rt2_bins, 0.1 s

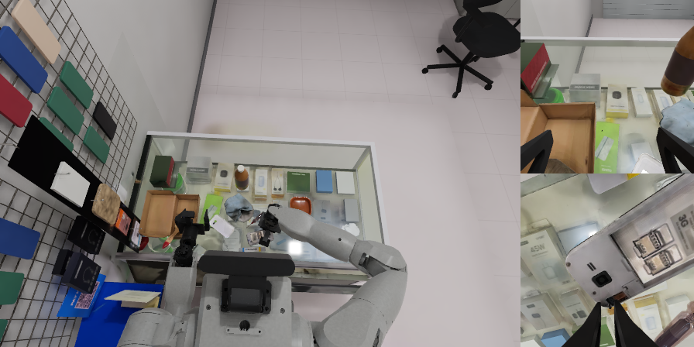R 435 -71 22, 1 0 -100, 30 95 1, 11. L 449 250 147, 93 0 -36, 1 -100 1, 89. Camera 57 -16 1336, 44 0 -90, 5 -100 2

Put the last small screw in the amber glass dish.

0 127 128 127 127 129 128 255 128 128 128 128 128 128 3
